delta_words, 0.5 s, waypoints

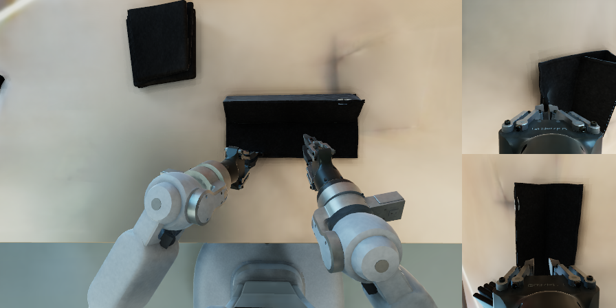R 92 766 95, -18 78 60, 1 62 -79, 25. L -17 838 75, 41 85 33, 2 -37 93, 9. Camera 875, -9 99 9, 100 9 0

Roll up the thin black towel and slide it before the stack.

R right 1 up 1 near 1 tipaway 0 open 1 L left 1 up 2 away 2 tipaway 0 close 9
